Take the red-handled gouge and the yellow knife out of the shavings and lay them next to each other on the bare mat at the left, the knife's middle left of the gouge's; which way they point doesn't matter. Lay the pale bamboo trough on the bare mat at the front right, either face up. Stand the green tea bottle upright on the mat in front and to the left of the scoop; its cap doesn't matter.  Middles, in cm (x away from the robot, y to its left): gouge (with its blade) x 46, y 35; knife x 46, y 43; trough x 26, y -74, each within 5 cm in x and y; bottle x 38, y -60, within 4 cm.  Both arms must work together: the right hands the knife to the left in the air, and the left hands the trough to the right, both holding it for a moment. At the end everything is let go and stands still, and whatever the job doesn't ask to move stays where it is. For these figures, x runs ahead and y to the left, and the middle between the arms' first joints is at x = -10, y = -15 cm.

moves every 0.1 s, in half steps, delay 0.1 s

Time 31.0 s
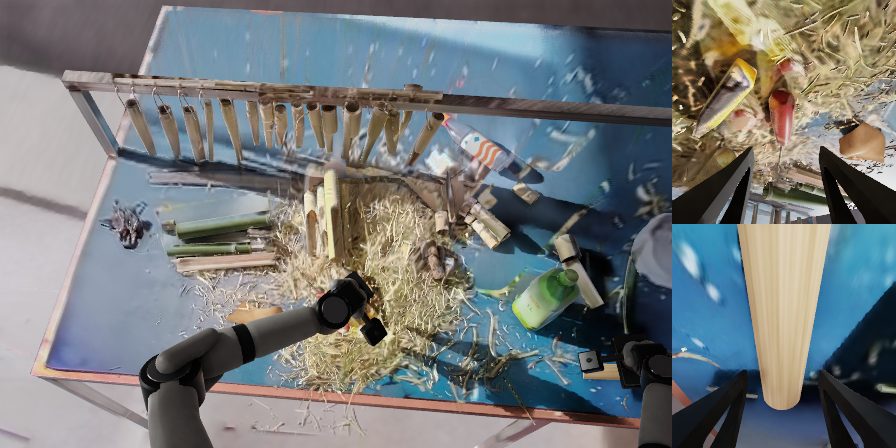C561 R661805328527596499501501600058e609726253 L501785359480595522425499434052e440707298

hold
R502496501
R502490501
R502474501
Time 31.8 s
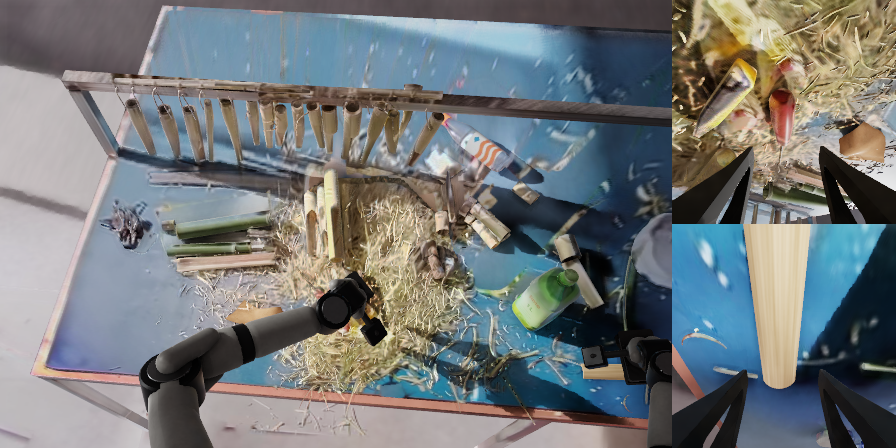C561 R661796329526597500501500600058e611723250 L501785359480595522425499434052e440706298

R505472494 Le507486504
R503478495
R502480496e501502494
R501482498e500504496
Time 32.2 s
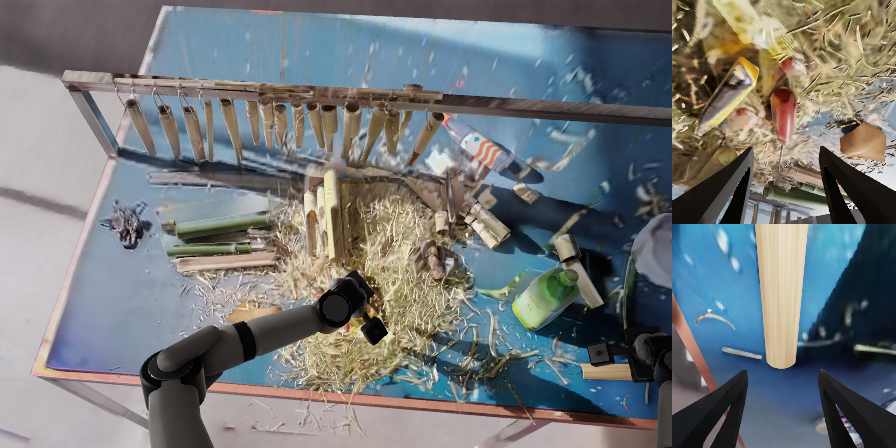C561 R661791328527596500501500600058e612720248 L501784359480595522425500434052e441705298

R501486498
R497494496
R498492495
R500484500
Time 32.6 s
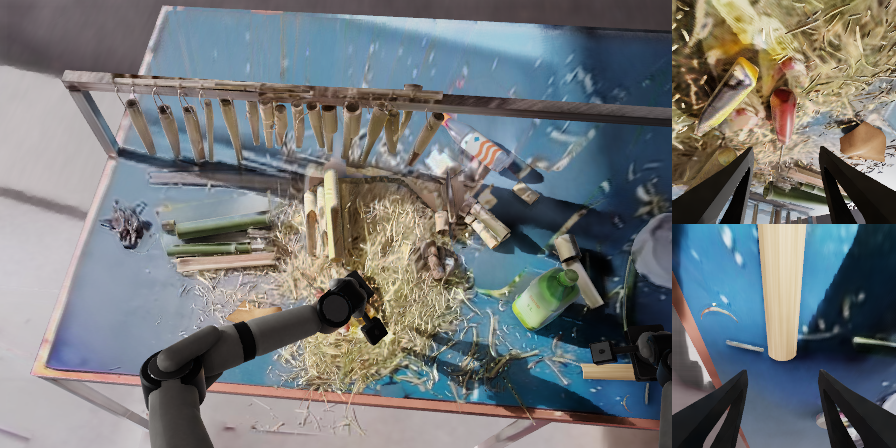C561 R661789328526596499502500600058e612720247 L501784359480595522425499434052e441704298

R503486499
R501494498 Le505490503
Le505492503
hold
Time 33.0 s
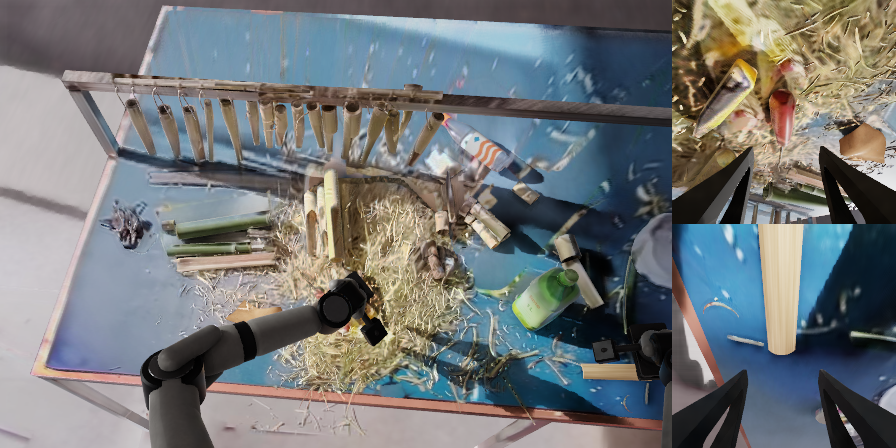C561 R662788328527596499502500600058e612720247 L501785359480596522425499434052e441704298

L501496503
L501496503
L501496503
hold
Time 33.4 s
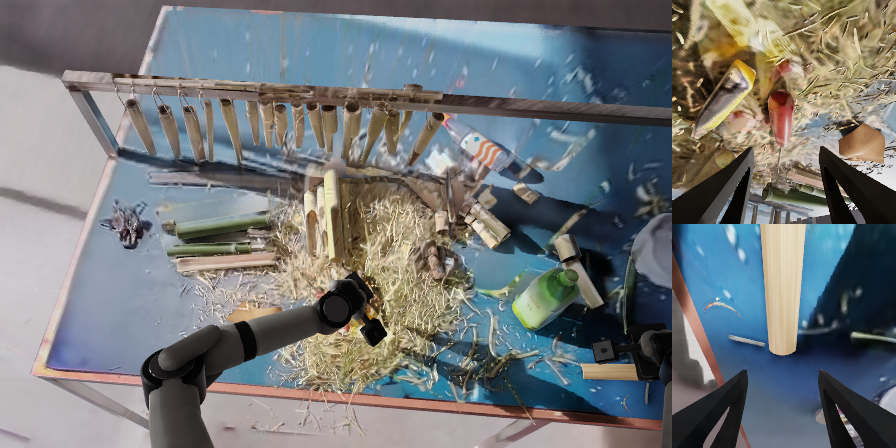C561 R661787328527596499501501600058e612720247 L501785359480595522425499434052e441704298

hold
L498508504
L497516505
L495540509
L496556512
L496566507
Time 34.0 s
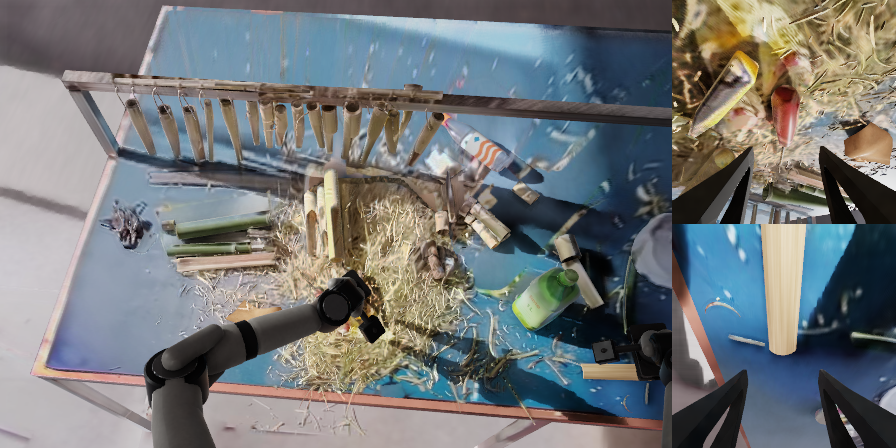C561 R661787328527596499501501600058e612720247 L499790362479595523425500433052e443706299

L499562506499504502500
L500546504
L501536503
L502524501
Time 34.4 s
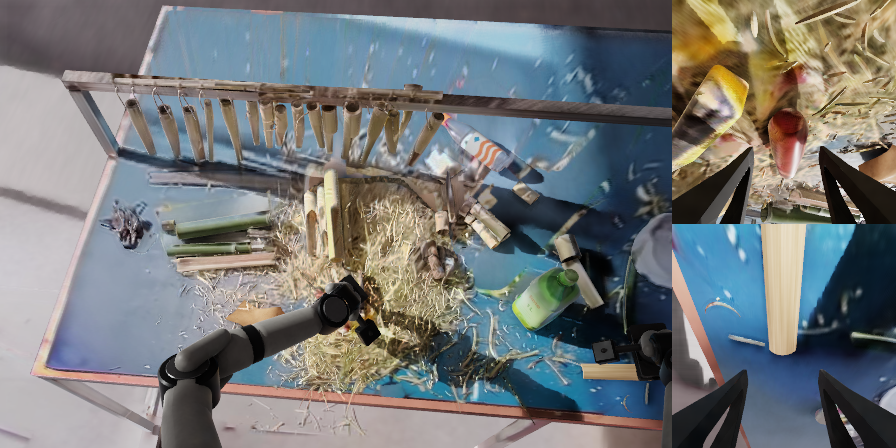C561 R661787328527596499501501600058e612720247 L498799363479595523425499434052e445711299

L500518500
L503508499500502500460
L503504499501502498460
L503502499501502498462
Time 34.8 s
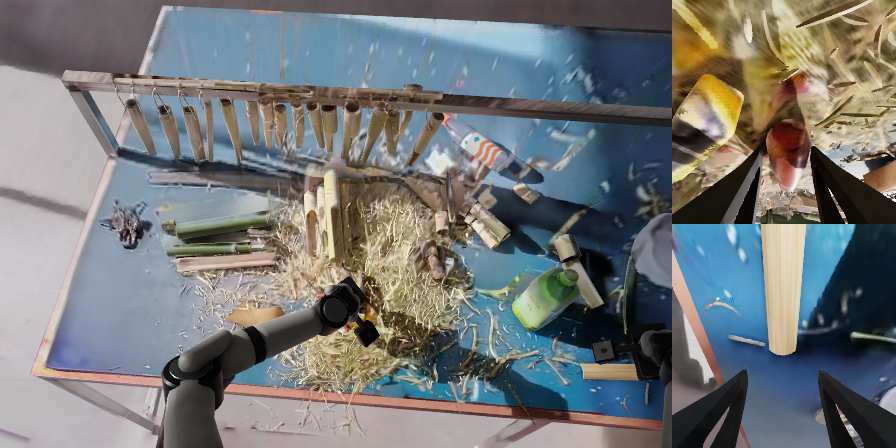C561 R661787328527596499501501600058e612720247 L498801364479595523425499434028e446712299

L501504498498502499472
L504502497498502499472
L504502497500502500472
L503502499
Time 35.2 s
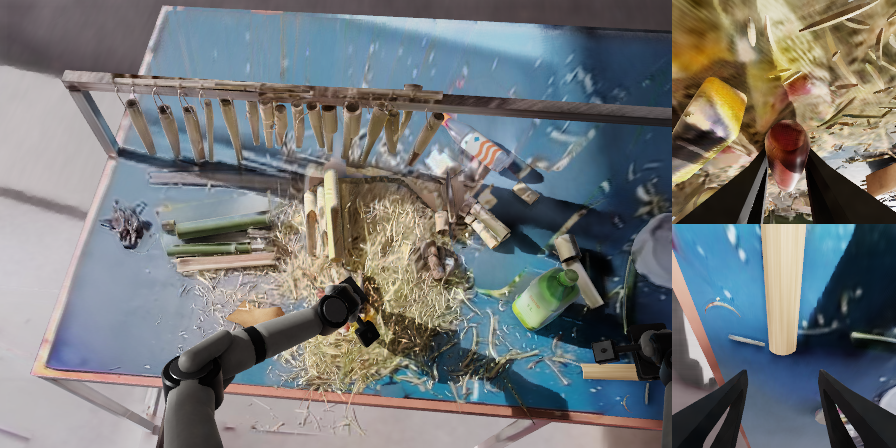C561 R661787328527596499501501600058e612720247 L498801364480595523424500435028e446712299

hold
L502496496
L503488495
L510466489
L509448487
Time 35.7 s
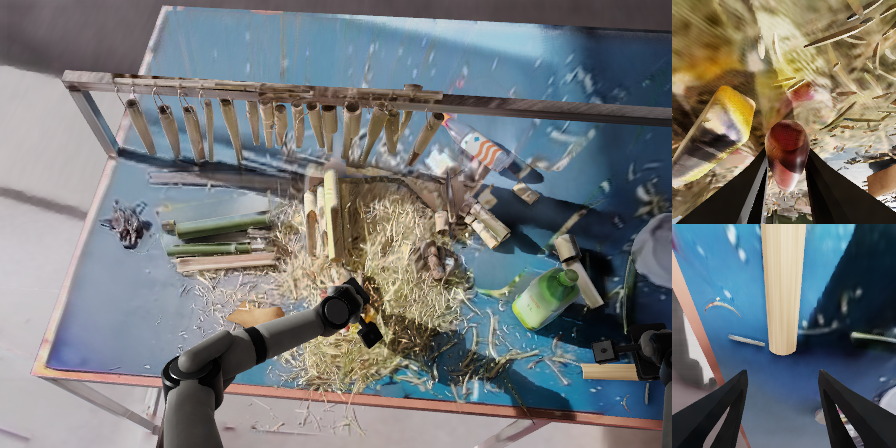C561 R661787328527596499501501600058e612720247 L501799362481595523423501436028e445711299

L509432487e478476495
L508428484e478476495
L505446489
L500466496
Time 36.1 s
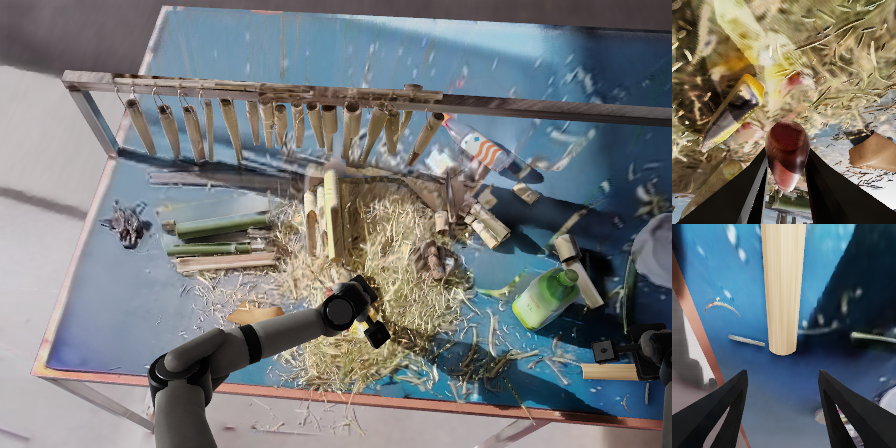C561 R661787328527596499501501600058e612720247 L503787359481595523423500436028e442708299

L498484499
L498494499
hold
hold
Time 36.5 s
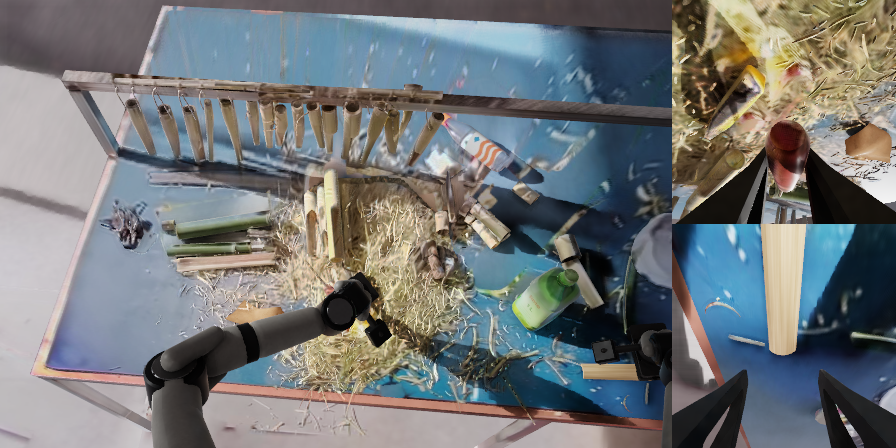C561 R661787328527596499501501600058e612720247 L503784359480595524423500436028e442706298

hold
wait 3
R495500502501498503500 L493498501
R490500502503496504500 L487500500
R480500503505492503500 L469500504
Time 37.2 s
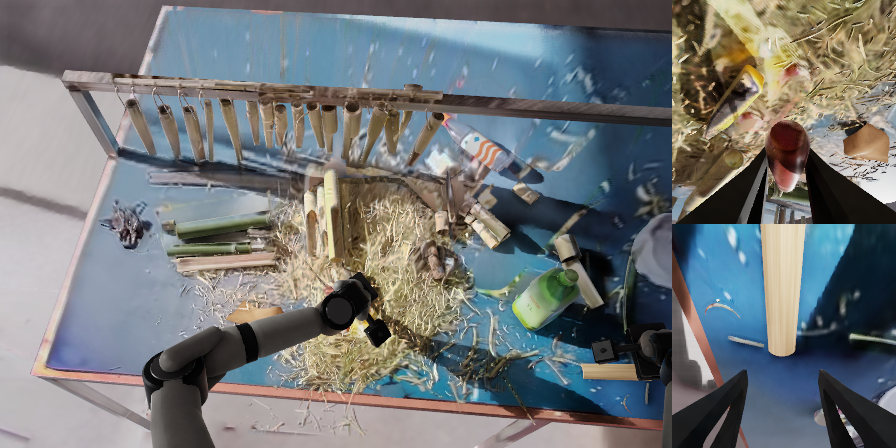C561 R661787328525597501500499600058e612720246 L502784359480595523424500435029e440705298

R470504501504488505500 L455502504
R455512500507484508500 L441502506500504500490
R450510501509482509500 L434502507
R442510504511480510500 L428502508
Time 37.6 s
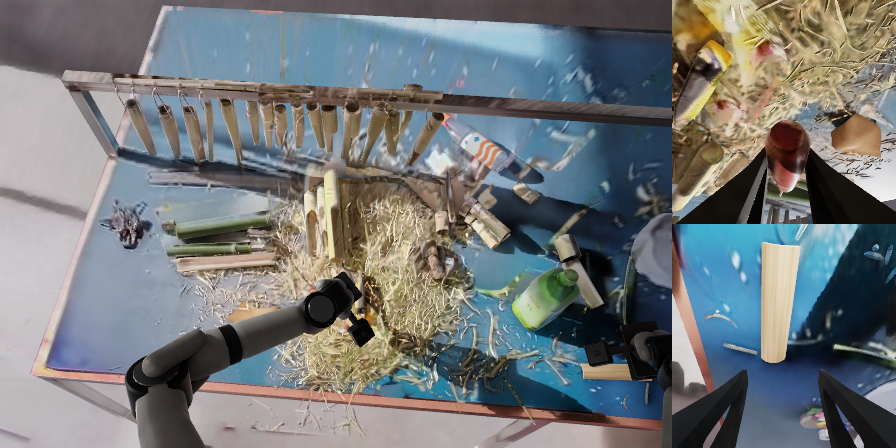C561 R653785330522597508489494599058e612723242 L491785359480595523423499436029e434703295

R440516503512480513500 L428500508502502501490
R440514503513482514500 L429500507
R442510504512482513500 L432502506502504501490
R440506508512480511500 L432502506
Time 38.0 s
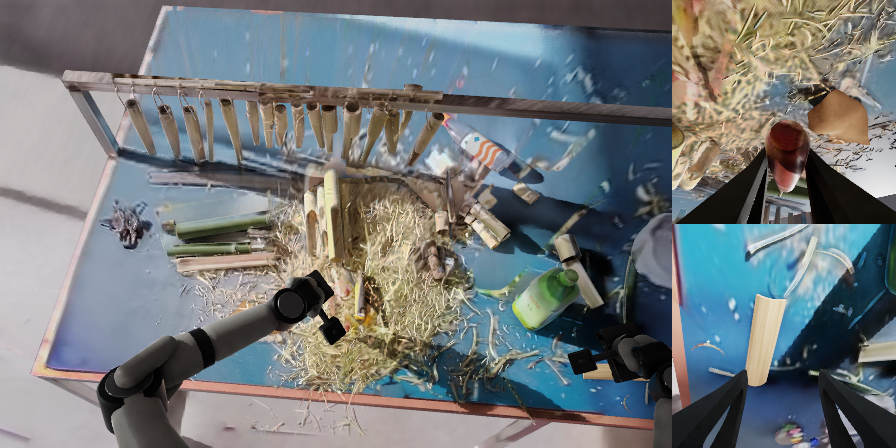C561 R642786331513597518475485596058e610729237 L477785361480595523423499437029e427700290

R442506508514480512500 L430502505e464498473
R441506506513480514500 L429500507502504501490e464500473
R442506504512480513500 L429504507
R442502508514480512500 L428514499
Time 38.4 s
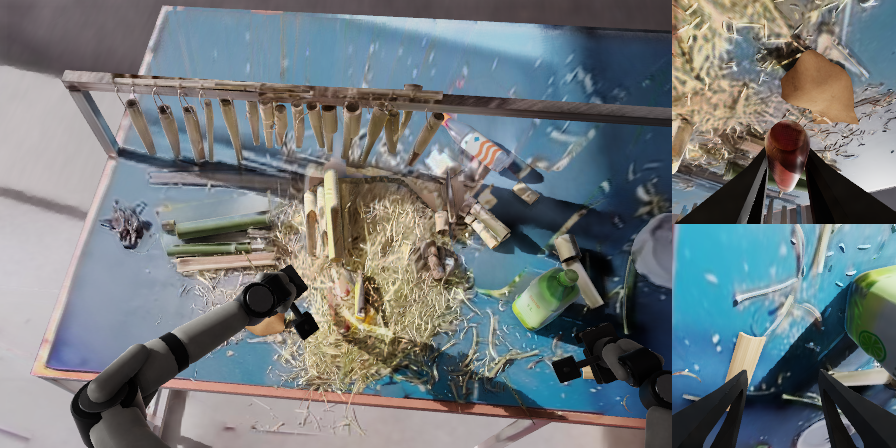C561 R630787332503596527462476589058e609732234 L464783363480595525422500438029e421698286

R441500510514482512500 L428514499499504502490
R442502508514482512500 L423508506
R443502507514480512500 L423506506502504501490
R444502508512480511500 L426506505e476504477
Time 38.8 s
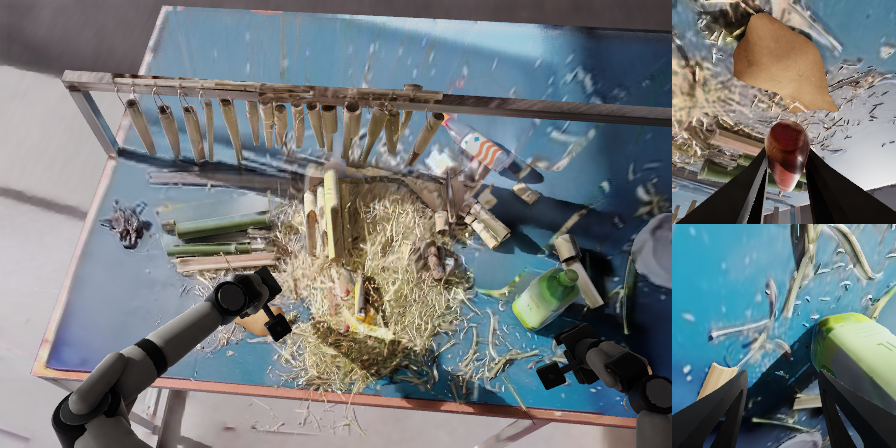C561 R618786335491593536452464580058e607734232 L450784363481595526420500440029e416696282

R443504507512480511500 L424508504501504503490e477508479
R440504508512480511500 L423512501
R442502508512480511500 L426516496
R442502508512480511500 L426510500501502503490
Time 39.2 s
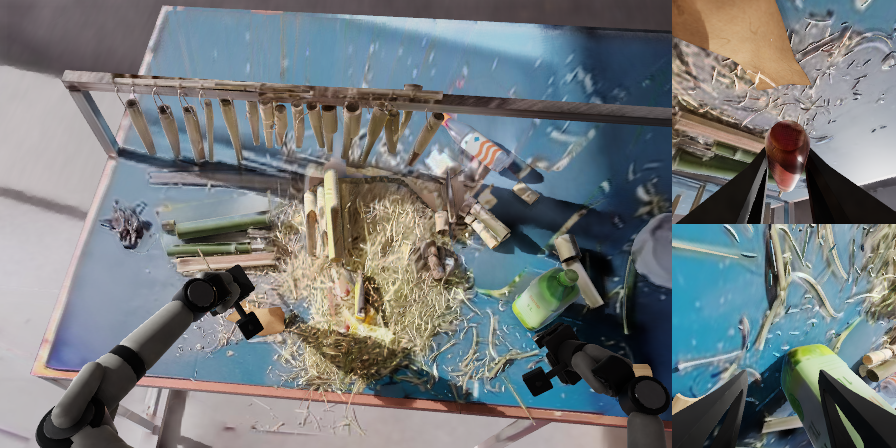C561 R606787336479589541443455569058e607736232 L436785364481595526420500440029e413696278

R443498511513482509500 L427506506
R442496513511482505500 L427508503499504502490
R442498513509482505500e503496511 L426510500
R444496514510482503500 L427510498499504502490e488516489
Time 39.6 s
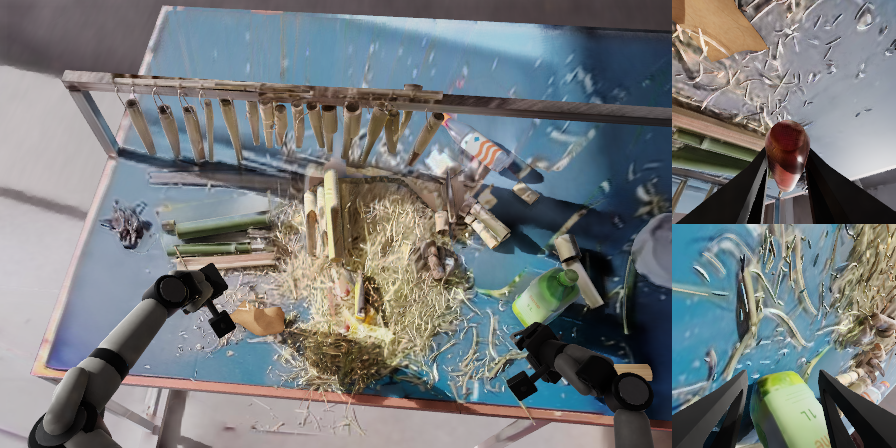C561 R594787338469584544438447558058e607736233 L422785366481594528419501442029e412696277

R444496512509482500500 L428510499e488518492
R444494514505484498500 L427516494
R444494514506484496500 L425518493496504503490
R446494517505486494500 L429512498
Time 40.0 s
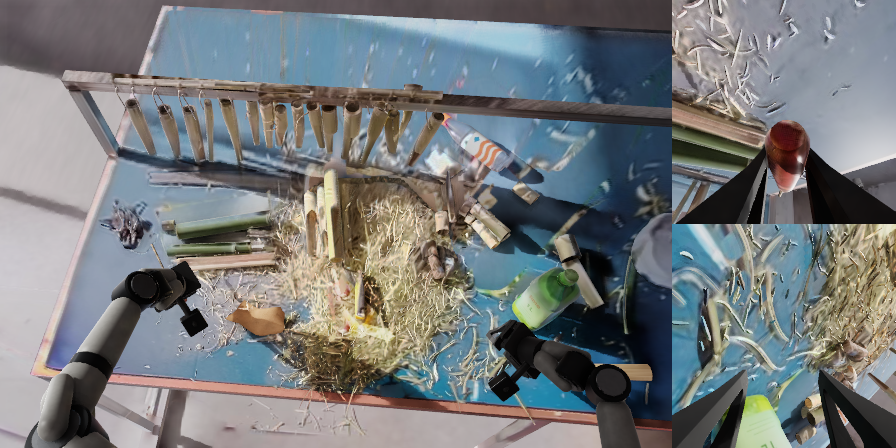C561 R584787339465583543431446548058e607736235 L409785367481594528418500443029e410698276

R446494517504488493500 L432510501
R446494517503488490500 L445516503500504500490
R448494518505488487500 L452528498e503532508
R449494517503490486489 L465544493e504540509
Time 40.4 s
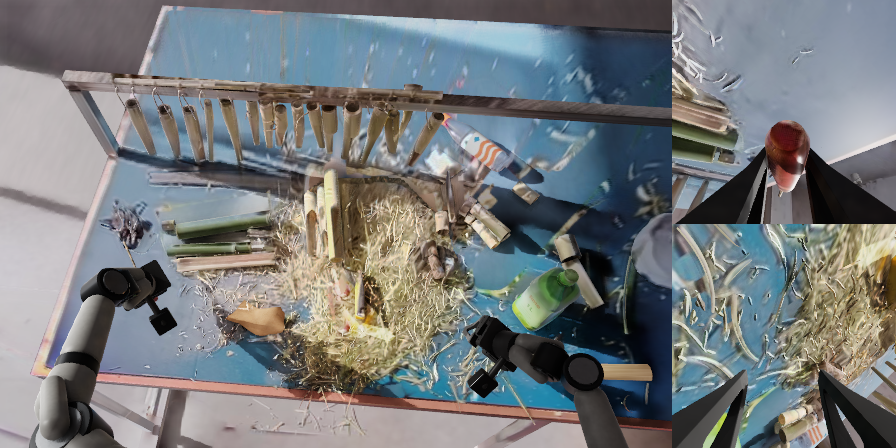C561 R571786342466585541423450539058e608734240 L393785369479593530418500443029e411701278

R448492518501490485489 L475558492
R449492521502490483494 L493572487496504500490
R450488524504490484500 L505574491
R447486525505490487500 L507558495
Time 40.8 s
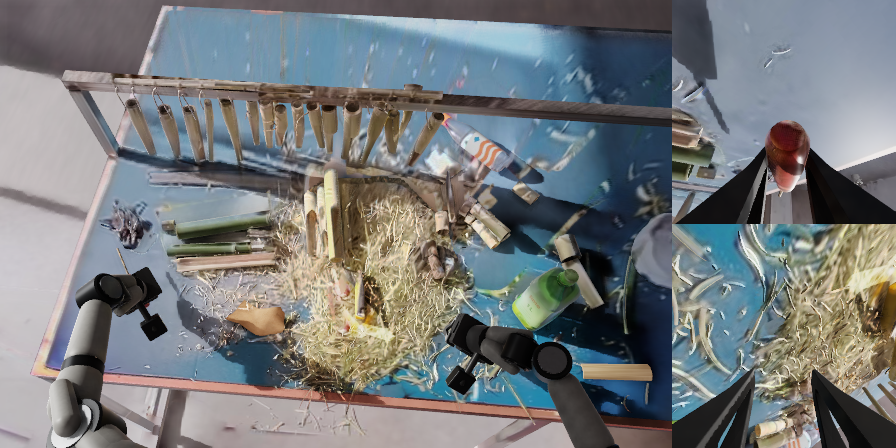C561 R562787343472588537415459534046e607733246 L389794368479593529417499444029e413707280

R445488524504490488500 L504542497
R443488523504490488500 L501528498
R443488523503490486500 L499520497
R442488522503490486500 L502514496
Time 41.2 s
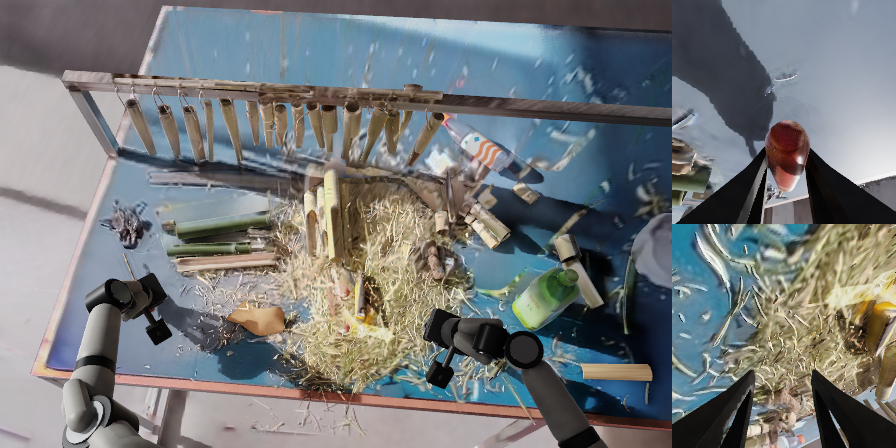C561 R550786346479591535409469526046e604736254 L389800368480593529417499444029e415712282

R443488525504490488500 L503510495
R443490523502490487500 L500508496498502499522
R444494521501490485500 L498508495498500499522
R442490522503490486500 L499508493497500501520
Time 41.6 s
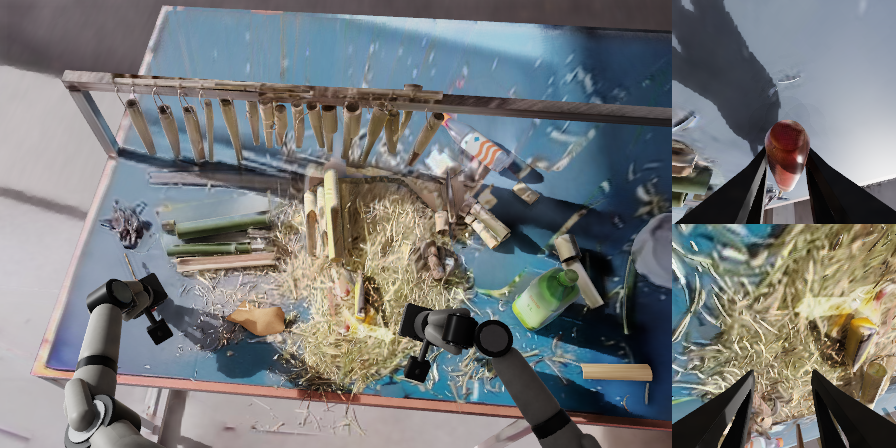C561 R539786349486593534404479519046e598739262 L389801369480593530417500444046e415712282

R442490522502490487500 L502508492
R441492519502490487500 L505502491
R441492519502488487500 L505498489
R443494518502488487500 L509484487
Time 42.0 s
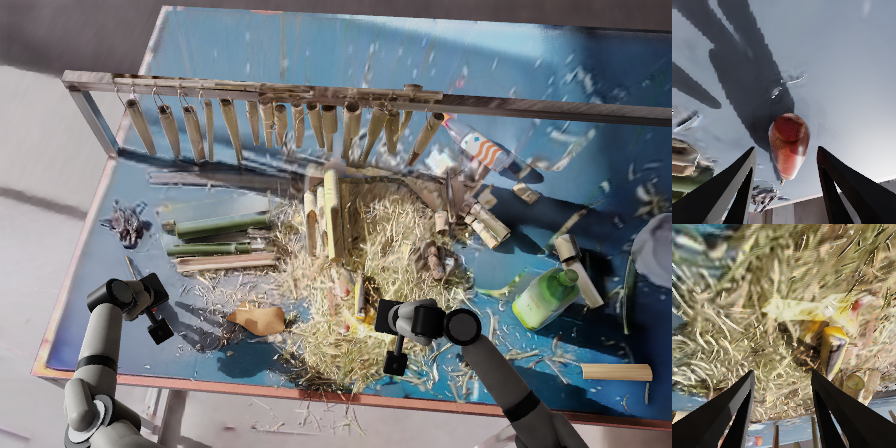C561 R528785352493594533401488511046e590741271 L392801369481594530417501445049e414711281

R445492519502490487500 L501472480
R452494516501492489500 L501456480e467470463
R460494513502494492500e481476537 L502452483e471470465
R474496511501496494500e493468530 L500466482
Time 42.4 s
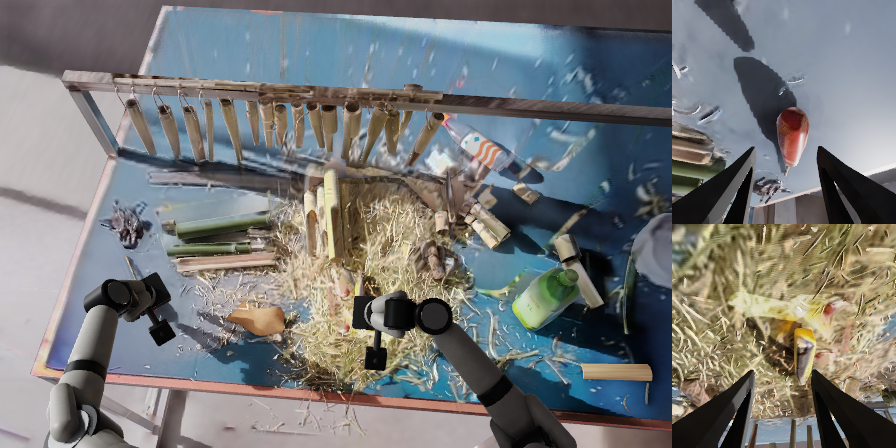C561 R519785354498594533400497505046e584740277 L394792367482594530416501445049e410707277

R483492511502498496500 L497478480
R489494512502500496500 L500484482
R484498505 L505488487
R487500503501498498500e502476514 L502484492
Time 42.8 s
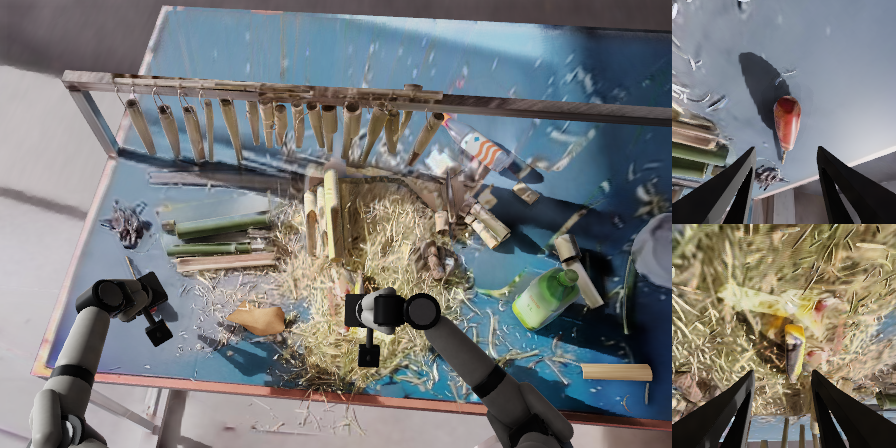C561 R516784355500594533400499504046e583736281 L394788364481594529417500445049e408702273

R491500504e505470516 L500488491
R496496507 L500494491
R502498510 L503496490
R497502505501500498500 L503494490
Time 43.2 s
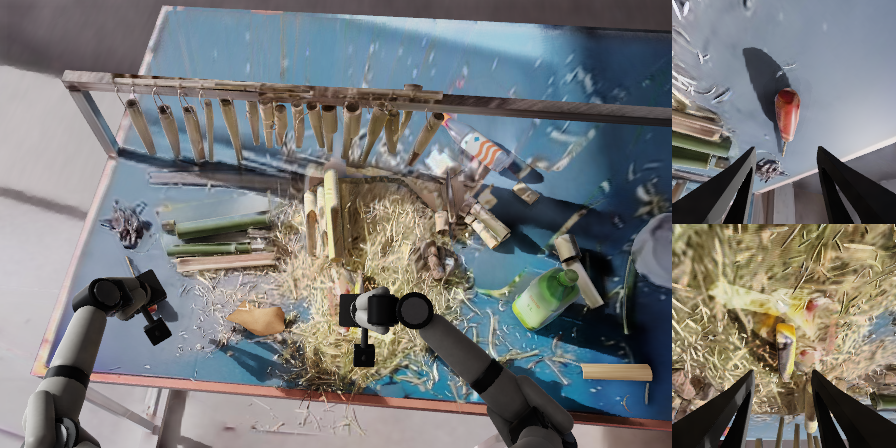C561 R515784355501594534400500503046e583733283 L394785363481594529417500445049e407700272

R494502504e501480512 L503494490
R495502502e502480510 L499498493
R497496505 L499504493
R506498505 L499508493
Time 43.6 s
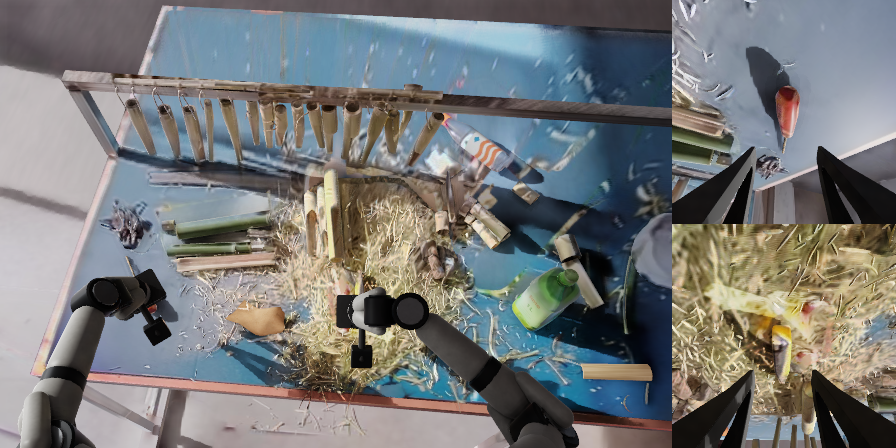C561 R513784355501594534400501502046e583732284 L395783363481594529417500445049e406699271

R504500505 L501508494
R502500505 L501508494
R500500504 L501508494
R500498504 L501508494
R500500504 L501508494
R500500504 L500506496
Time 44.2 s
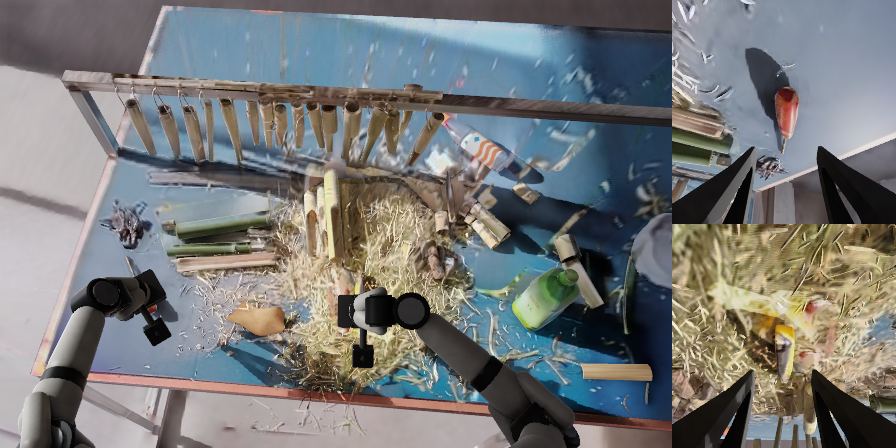C561 R514784355502594534400501502046e583731284 L395784362481594529417500445049e406699271

R500500504 L499504497
R500500504
R500498504
hold
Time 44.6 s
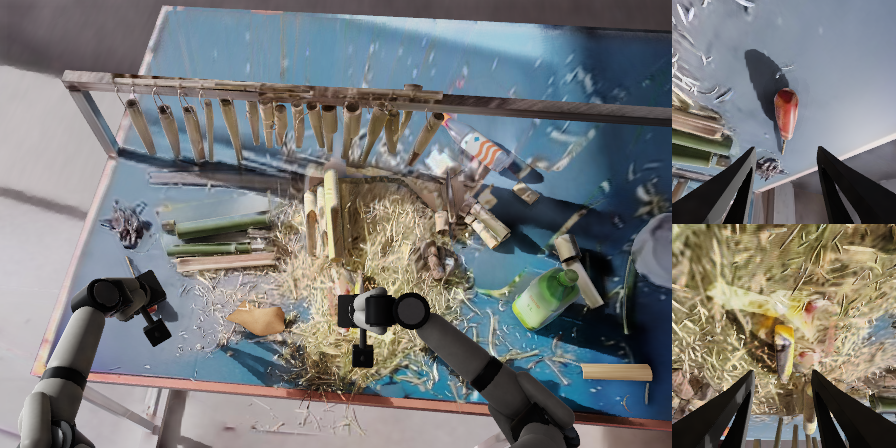C561 R514784355501594534400501502046e583731284 L395784362481594529417500445049e406699271

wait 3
R499510506
R499518511
R499538520
R492550525
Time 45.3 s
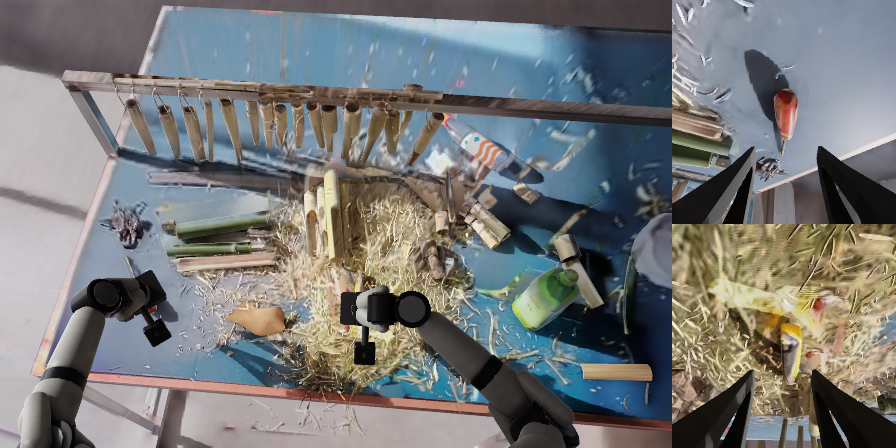C561 R516786358502594535400501504046e582732285 L394784362481594529417500445049e406699271

R491558522499502502500
R490556520
R488542514
R490532511
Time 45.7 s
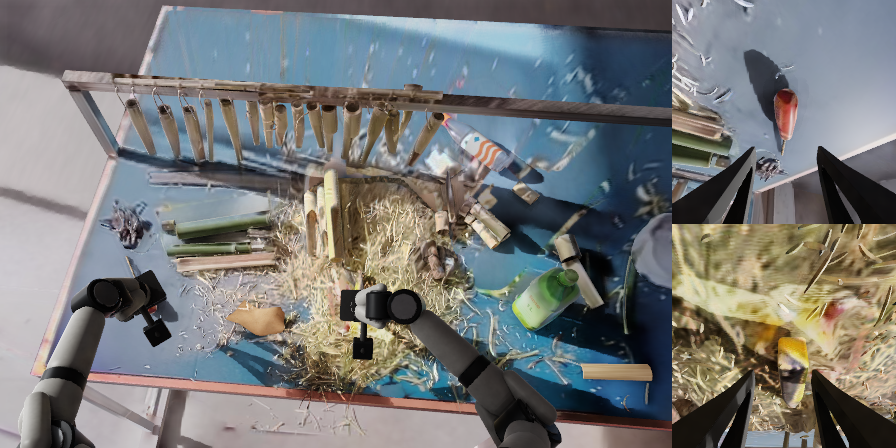C561 R516797363503594535400501505046e577735286 L394784362481594529417500445049e406699271

R491520504
R493514501
R492506498499498502460
R495504497497498501460
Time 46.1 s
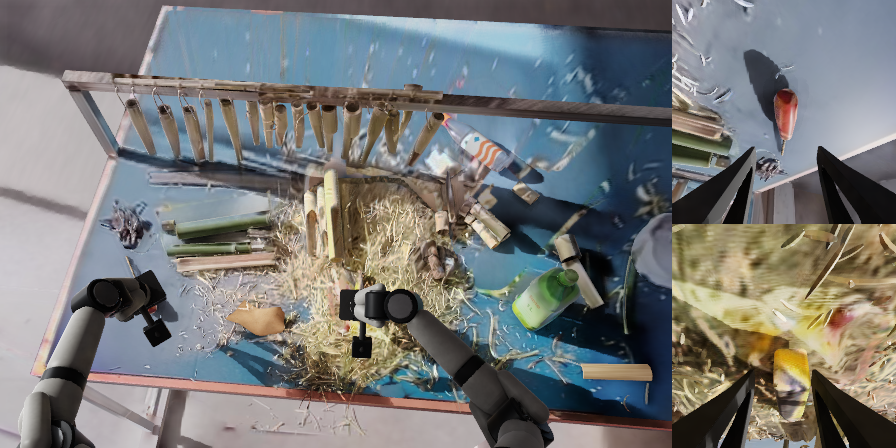C561 R515801365502594535400500505032e575737286 L394784362481594529417500445049e406699271

R495502497498498499468
R496502498500500500479
R495502497500500500479
R495502497500498500479
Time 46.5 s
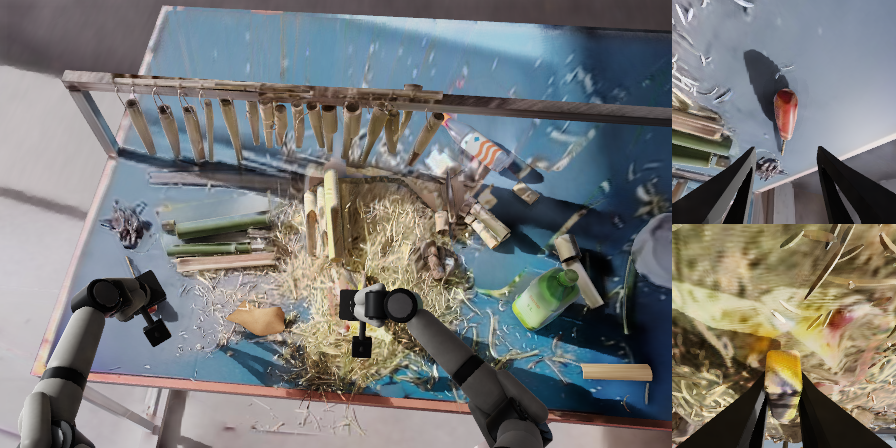C561 R515801365502594535400500505022e575737286 L394784362481594529417500445049e406699271

R496502495
R496502495
R495494493
R496486491
R493464483
R498450479
R498434477
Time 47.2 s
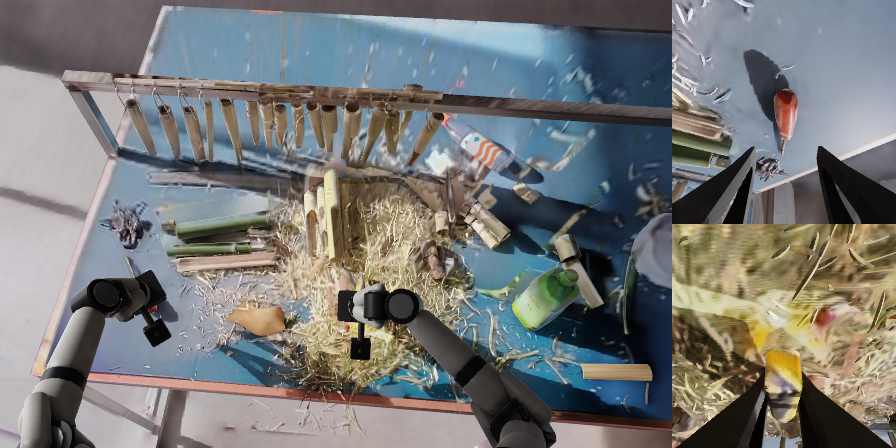C561 R514797362501594534400499504022e576736286 L394784362481594529417500445049e406699271

R501426476
R503446481
R504466488
R502486492
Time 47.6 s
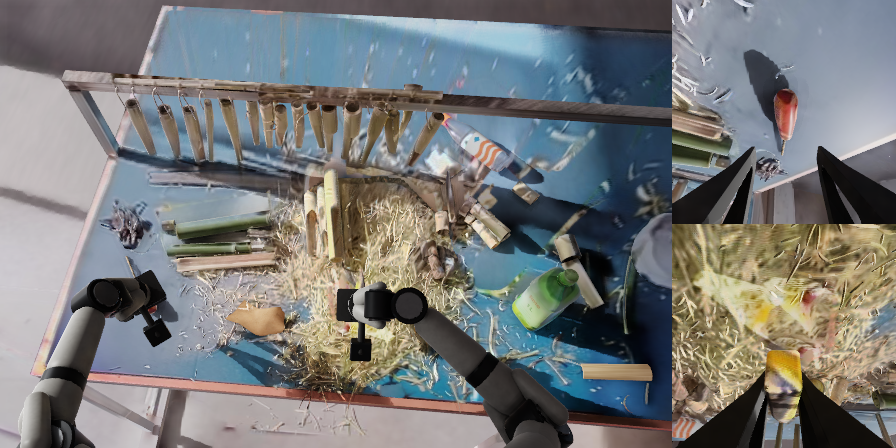C561 R513785358501594534400499504022e581732285 L394784362481594529417500445049e406699271

R499492497
R500496500
hold
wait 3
R496496495 L505496498499500497500
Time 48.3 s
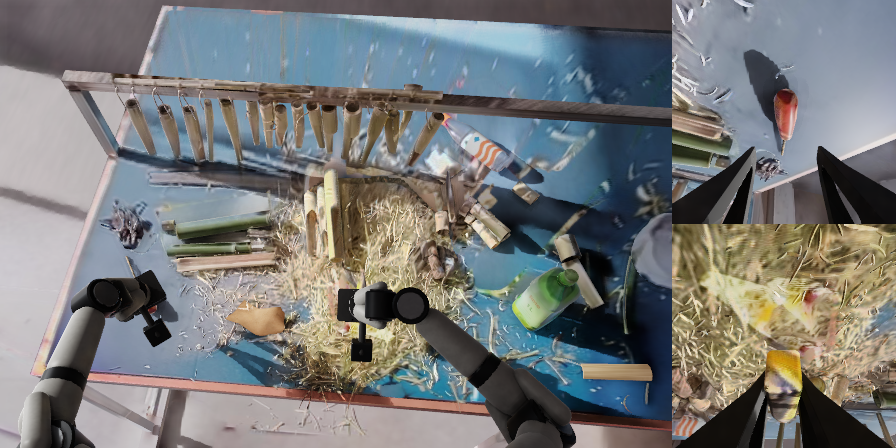C561 R514784358501594534400500504022e582731285 L394784362481594529417500445049e406699271

R488496494503496499490 L512492495497500496500
R475492487504488500490 L528484490494498490500
R465492480507482499490e500490504 L538472488491498487500
R453488474512476499490e498490504 L549460487489498483500
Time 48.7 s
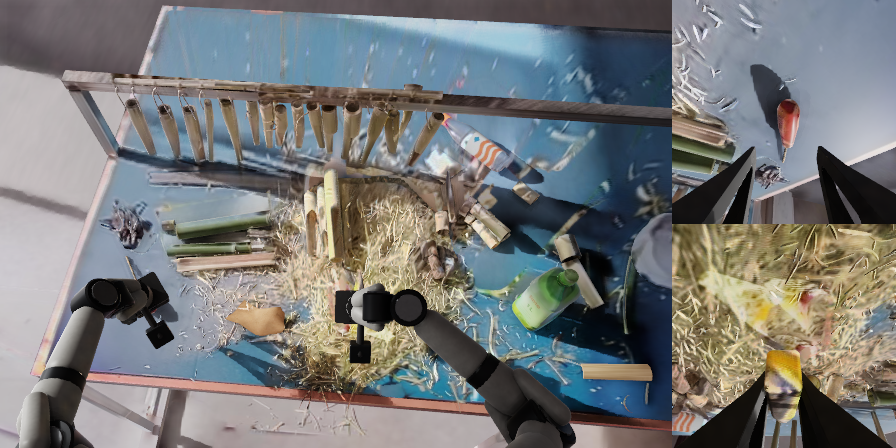C561 R510783356500593537400501498022e582731285 L399782359486596524417502444049e406697271

R446482474513472500490 L556458483486496479500
R446482474513472500490 L557458482486496479500
R443484471512470499490 L555458481486496479500
R436482467513470502490 L553458480484496478500
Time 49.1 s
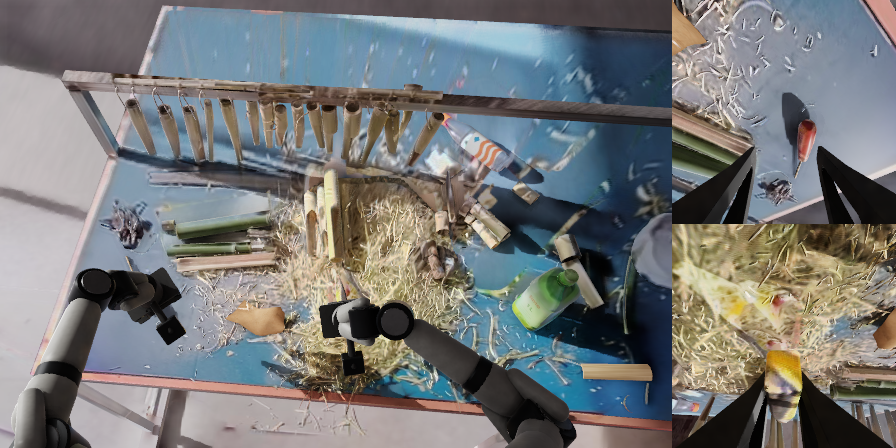C561 R502780351494590544402503480022e581730286 L411775355501599512420508441049e407694271

R433480468513470500490 L555458481484496478500
R436480467513470500490 L554460483485494481500e497494496
R436480467513470502490 L557460480485496481500e496496494
R437478470513470502490e475516505 L561458482487496478500
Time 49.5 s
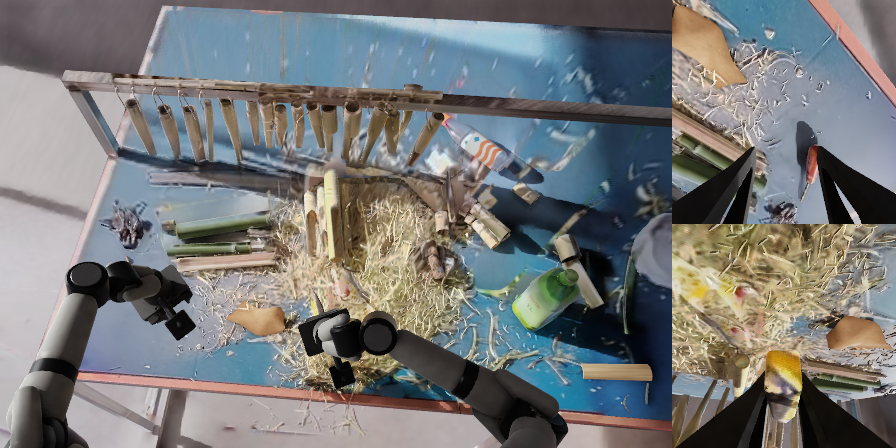C561 R490777345485585550408507462022e578731287 L423767351516599501423513438049e407691271

R436480467513470500490e472518506 L551462479484494478500
R431482463513470502490 L551462479483494480500
R433486459511468501490 L556456483486494479500
R437482465511470501490 L557458482485494481500
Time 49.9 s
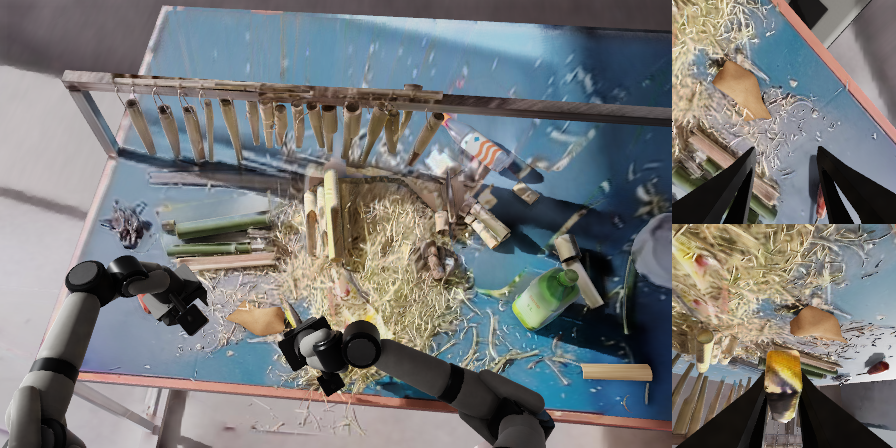C561 R479773339476581554417512445022e573733289 L434760345531594490428517433049e407690270

R443480471511474501490 L550464481487496482500
R459484479508482502490 L532474490492498489500
R466488483506484501490 L525480490493496492500
R471490483506486501490 L525480490491496491500
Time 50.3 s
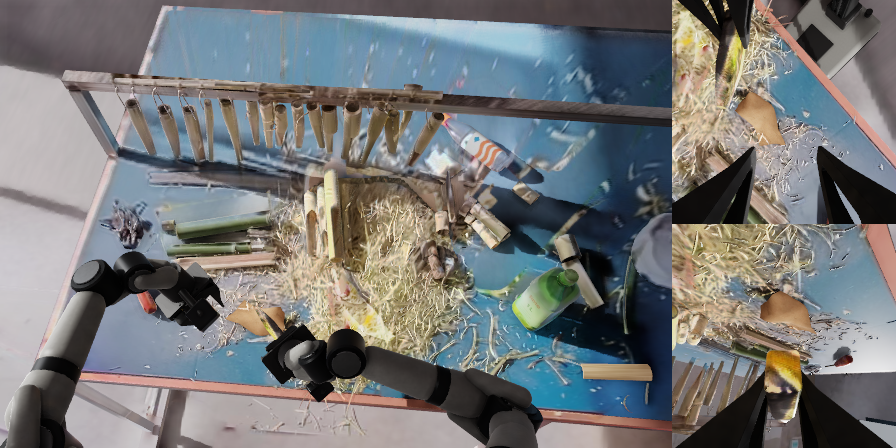C561 R472771336469578555425516436022e570733290 L442755342540590483431518430049e407688269

R469490482506486501490 L525480490492498489500
R476492485504488502490 L518484496495498493500
R480492487502490501490 L518488496496498495500
R481494488503492499490 L516488495496498495500
